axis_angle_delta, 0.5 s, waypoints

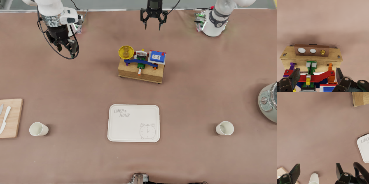R 406 -341 338, 24 -11 -96, 42 91 0, 69. L 199 79 257, 49 -5 -87, 10 100 0, 70. Camera 852 20 1050, -33 -2 -94, -1 100 -2

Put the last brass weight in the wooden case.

done
